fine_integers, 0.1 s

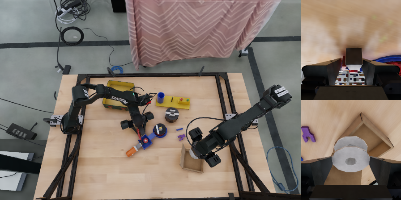R -147 -211 96, -16 30 -94, -89 -46 1, 64. L -15 79 15, -68 -25 -69, 34 -94 0, 40. Camera -299 27 1019, 43 -1 -90, -2 -100 0
-14661,-21070,9644,-25075,15270,4442,6368,-1456,7903,1491,27232,4829,-11752,4033

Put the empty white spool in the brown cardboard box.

-17994,-20606,8700,-25575,14445,4627,2326,-1481,7897,1500,27232,4819,-11754,0
